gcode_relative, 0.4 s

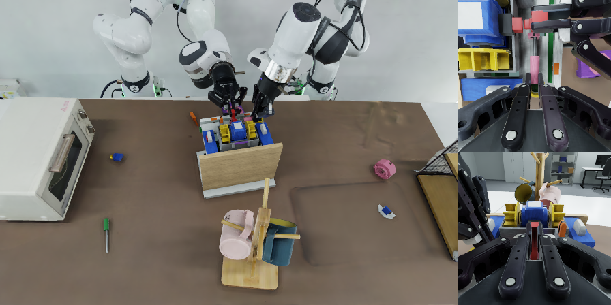R 416 0 237, 97 19 -13, 19 -98 1, 10. L 413 72 214, 5 -26 -96, -98 -19 -1, 12. Camera 1031 -35 884, -58 3 -81, 1 100 2

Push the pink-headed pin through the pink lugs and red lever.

T1 G91 G1 X0.0 Y0.0 Z0.0 A0.0 B0.0 C0.0 S0.1
T2 G91 G1 X-0.2 Y-1.1 Z-0.1 A0.0 B0.0 C0.0 S0.5
